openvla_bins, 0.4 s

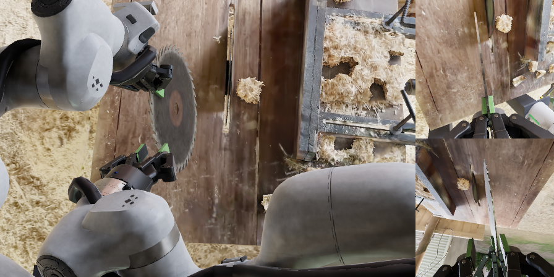R -99 24 911, 26 -44 86, -95 4 31, 41. L -100 -95 982, 33 29 90, 94 -4 -33, 4. Camera 1215, 0 -28 -96

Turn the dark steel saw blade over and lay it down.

128 128 128 128 128 128 116 134 136 123 128 125 128 0
